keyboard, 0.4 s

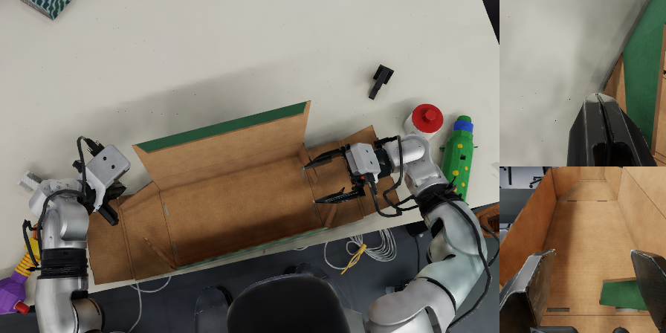R 114 849 213, -94 22 -25, -25 0 97, 57. L -231 876 211, 36 88 32, 71 -4 -70, 0. Camera 933, 0 96 27, 100 0 0

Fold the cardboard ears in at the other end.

R> x1 L> d34 r1 s44 i3 e2 l3
